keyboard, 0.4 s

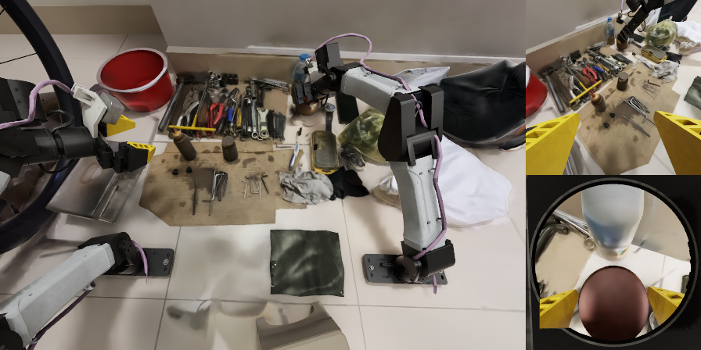R 169 557 632, -20 78 60, 95 0 31, 93. L -286 368 288, 60 57 56, 69 -1 -73, 94. Camera 613, -1 89 46, 100 1 0

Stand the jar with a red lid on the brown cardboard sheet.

R> w1
